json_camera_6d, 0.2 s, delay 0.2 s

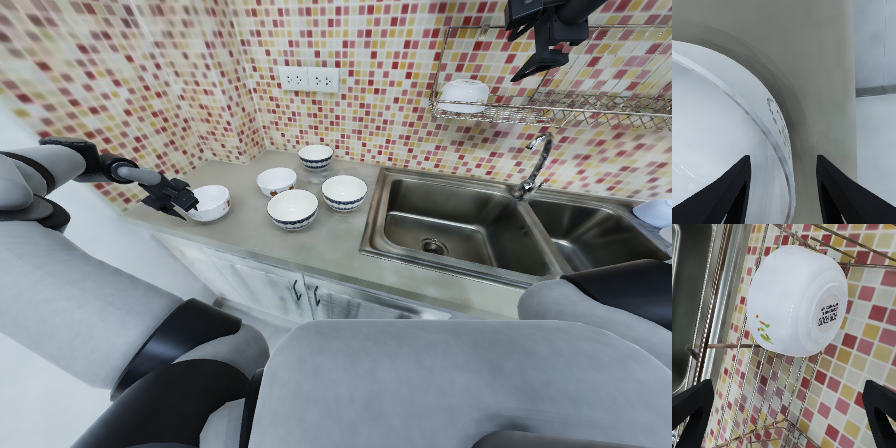R 396 -367 412, -6 1 100, -6 -100 1, 89. L -458 -35 583, 7 58 81, -45 74 -50, 40. Base. Camera 438, 0 -70 -71
{"right": {"position": [0.396, -0.367, 0.412], "rotation": [-0.996, 0.058, -0.061, -0.059, -0.998, 0.008], "gripper": 0.089}, "left": {"position": [-0.458, -0.035, 0.583], "rotation": [0.891, 0.328, -0.315, -0.449, 0.744, -0.495], "gripper": 0.040}, "base": [0.000, 0.000, 0.000]}

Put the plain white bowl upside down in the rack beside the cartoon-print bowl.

{"right": {"position": [0.397, -0.368, 0.401], "rotation": [-0.996, 0.058, -0.061, -0.058, -0.998, 0.005], "gripper": 0.090}, "left": {"position": [-0.460, -0.032, 0.582], "rotation": [0.892, 0.325, -0.314, -0.447, 0.739, -0.503], "gripper": 0.040}, "base": [0.000, 0.000, 0.000]}
